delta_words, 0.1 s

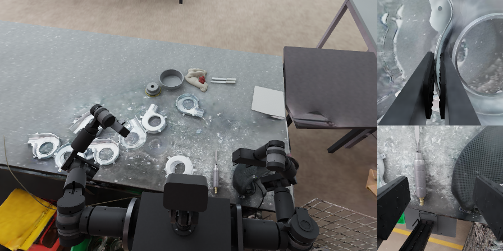R 279 1030 409, -20 97 14, 97 21 -7, 59. L -349 1128 637, 14 97 19, 79 0 -61, 4. Camera 1216, 2 86 52, 100 -2 0

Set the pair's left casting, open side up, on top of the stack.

R tipaway 0 open 1 L right 25 up 24 near 11 cw 4 close 4
